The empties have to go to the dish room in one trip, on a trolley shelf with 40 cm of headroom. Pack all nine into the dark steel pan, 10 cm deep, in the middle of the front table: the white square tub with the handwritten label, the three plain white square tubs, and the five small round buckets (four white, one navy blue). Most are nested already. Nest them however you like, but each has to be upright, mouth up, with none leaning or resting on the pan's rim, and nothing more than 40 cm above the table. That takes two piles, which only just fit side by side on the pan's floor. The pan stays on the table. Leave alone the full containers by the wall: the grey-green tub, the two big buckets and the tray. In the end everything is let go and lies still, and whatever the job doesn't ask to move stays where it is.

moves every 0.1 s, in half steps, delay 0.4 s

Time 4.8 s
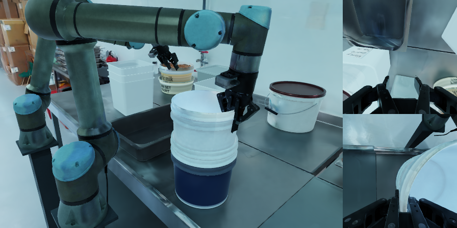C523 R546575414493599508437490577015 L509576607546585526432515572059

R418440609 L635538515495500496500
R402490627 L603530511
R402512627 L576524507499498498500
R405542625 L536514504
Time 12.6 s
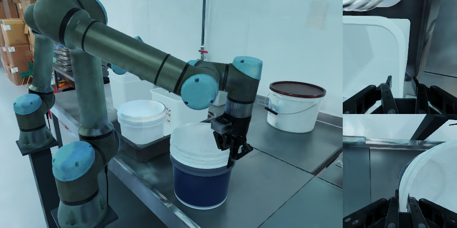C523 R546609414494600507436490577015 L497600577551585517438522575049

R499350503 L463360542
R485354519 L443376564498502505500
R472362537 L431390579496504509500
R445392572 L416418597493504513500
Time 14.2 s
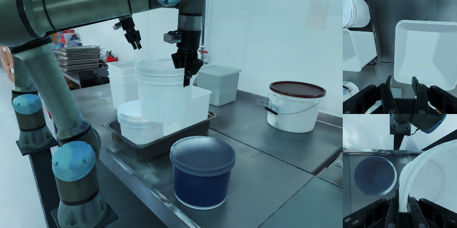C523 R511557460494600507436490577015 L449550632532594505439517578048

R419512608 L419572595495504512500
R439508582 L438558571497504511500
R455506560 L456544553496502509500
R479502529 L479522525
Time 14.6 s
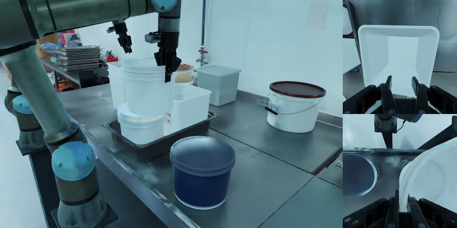C523 R492560484494600507436491577015 L429561655524597500441515579048

R491500514 L490512510
L498504501
L498504501
hold
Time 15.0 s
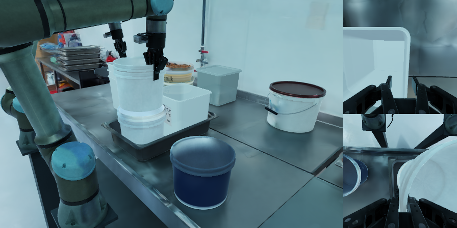C523 R483561496494600507436491577015 L420570665519598498441513580048

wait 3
R502516504 L500522500
R504532507 L500538500
R501548506 L500552500
R499550503 L502550499
R497572499 L502556499
R499592498 L502560499
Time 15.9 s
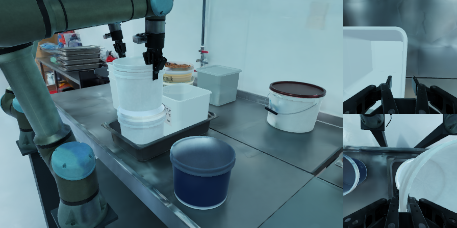C523 R484562497494600508436490577015 L420572666518598497441513580048

R499612498 L500558500502502499460
R499618498 L500552500502502499460
R499604498 L500530500500500500460
R499582498 L502512499500500500470
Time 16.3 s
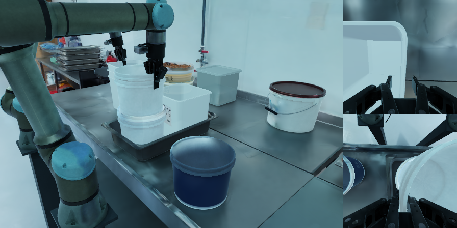C523 R484576498494600507436490577015 L420583666518598498441513580048

R499554498 L502502499500500500486
R497542499 L502502499500500500488
R499522498500500500533 L501502497498500501488
R499512498500500500533 L501502497498500501488
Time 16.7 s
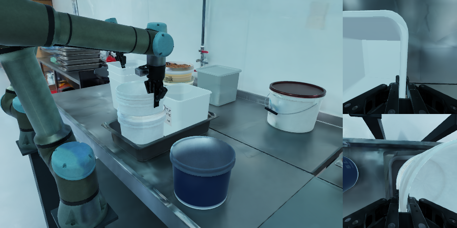C523 R484593498494600508436490577015 L420590666519598498442513580013

R499504498500500500533 L501472497
R497504499500500500524 L501442497
R499472498498500501511 L503392501
R499440498 L502362499
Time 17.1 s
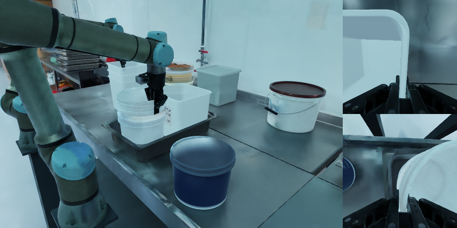C523 R484599498494600508436490577023 L420590666519598498442513580013

R508392489 L502340499
R515372476 L502340499
R547390434 L508342494
R570428402 L511348487
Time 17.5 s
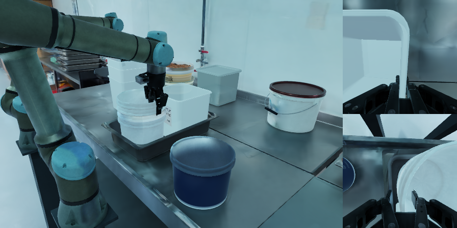C523 R484595498494600507437491577048 L420575666518598497442513580013

R588488376 L542376451
R589520378 L567404421502498499490
R588548376 L592448392
R588552376 L594462387501496497490
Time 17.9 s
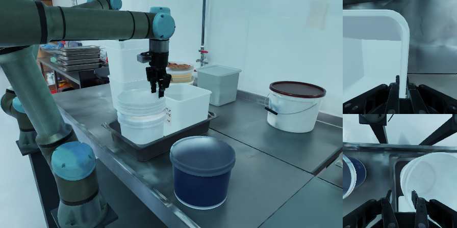C523 R491576488494600507437491577048 L421546665518598497442513580013

R587554377 L599480380
R587556377 L599480380499496498490
R587556379 L599482380502496499490
R587556377 L599484380
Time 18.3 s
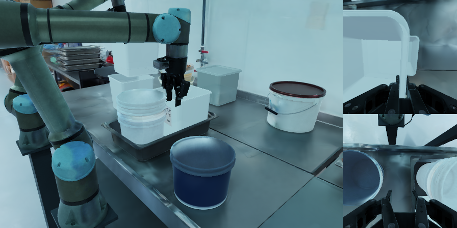C523 R505580468494600507437491577048 L433534651518598498441512580013

R587556377 L599490380502496499490
R587556377 L599492380
R585556383 L598498382499496498490
R581552387 L600500381499496498490
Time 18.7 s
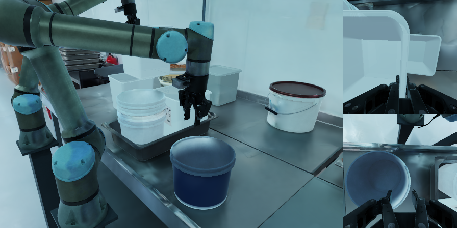C523 R522590446494600507437491577048 L451532629518598498439513578013

R562540413 L600506381
R545528435 L600510381500496500490
R521514471 L594512387
R509506486 L591514393502496499490
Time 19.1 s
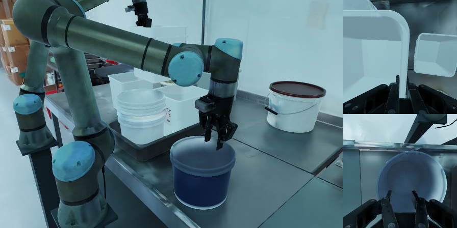C523 R539601421494600507437491577048 L472532605519598499437513577013

L570512418
L553506438
L525500471
L513498486
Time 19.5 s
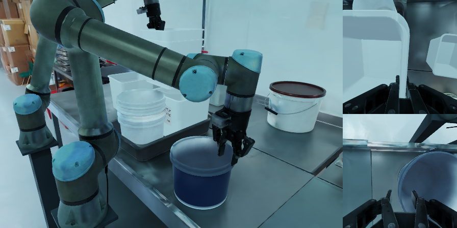C523 R545605413494600507437491577048 L487534586518598499435512575013

L501496502
L500496500
L502496499
L502496499
